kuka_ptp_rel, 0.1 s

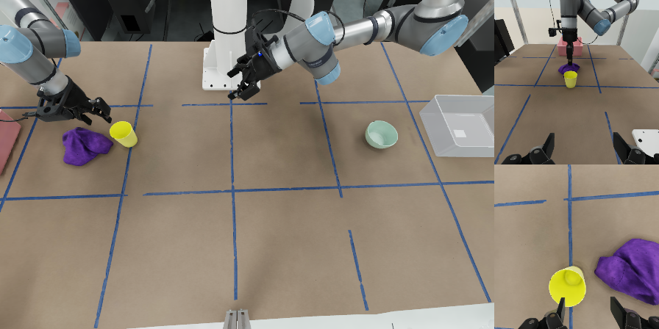R joints 48 -99 118 -69 125 57, 372 -451 139, 0 13 -99, -1 -99 -13, 69. L joints -28 -118 -105 -146 -117 -3, 329 -7 247, -1 -78 -63, -100 1 1, 87. Camera 853 1 800, -41 6 -91, 6 100 4

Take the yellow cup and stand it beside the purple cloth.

R: PTP_REL {A1 0.51, A2 -0.01, A3 0.61, A4 -0.92, A5 0.31, A6 -0.50}
R: GRIP(87.6)
